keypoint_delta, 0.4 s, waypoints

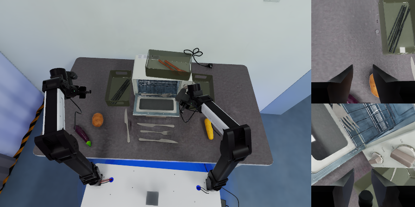R 193 821 535, -15 79 59, 55 -43 71, 29. L -391 735 503, 2 88 47, 100 0 -4, 34. Camera 939, 2 85 52, 100 -2 0

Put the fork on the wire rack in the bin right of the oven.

R364508497511493522472462529 L500500500504500500495500500
